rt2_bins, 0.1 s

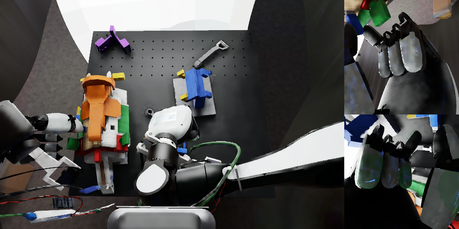R 337 8 41, 2 20 -98, -99 12 1, 21, tips 40 95 68, 43 51 75, 23 76 1, 39 72 -12, 53 71 -25. L 355 234 125, 75 -43 -49, 0 75 -66, 10, tips 34 -91 74, 36 -58 79, 15 -76 10, 30 -76 -4, 44 -76 -15. Camera 144 0 700, 39 3 -92, 2 -100 -3

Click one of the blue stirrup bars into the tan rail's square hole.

0 128 128 128 128 128 128 183 128 128 128 128 128 128 128 128 128 128 128 128 128 128 128 127 127 129 131 127 129 255 128 128 128 128 128 128 128 128 128 128 128 128 128 128 128
